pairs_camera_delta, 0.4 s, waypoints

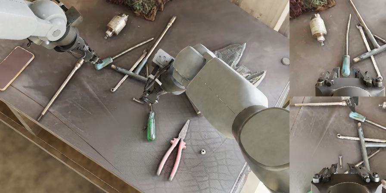R -4 -2 1021, -39 22 89, 47 -78 40, 26. L -153 -124 1084, 33 19 93, 64 68 -36, 35. Camera 956, 0 -47 -88

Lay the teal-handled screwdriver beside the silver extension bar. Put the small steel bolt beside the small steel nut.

R: position x=-14 y=+16 z=+43 rotation rx=+1.5 ry=-2.2 rz=+1.7 grip=+1 | L: position x=+17 y=+9 z=+41 rotation rx=+0.1 ry=-0.1 rz=+0.6 grip=+1
